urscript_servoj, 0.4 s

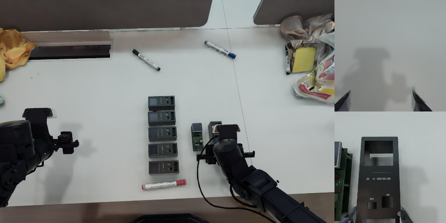R joints 30 81 39 -10 18 23, 319 -183 49, 62 0 -79, 1 -100 0, 39. L joints 0 72 56 -37 0 1, 338 304 143, 58 -1 -82, 0 -100 1, 60. Camera 158 -3 756, 38 -2 -93, -3 -100 1
servoj([0.5261, 1.4154, 0.6729, -0.1825, 0.3175, 0.3975]) # right
rq_move(141) # right
servoj([0.0080, 1.2534, 0.9809, -0.6428, -0.0038, 0.0092]) # left
rq_move(81) # left

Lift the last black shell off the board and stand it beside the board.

servoj([0.5253, 1.4489, 0.6431, -0.0991, 0.3223, 0.3914]) # right
rq_move(143) # right
rq_move(78) # left
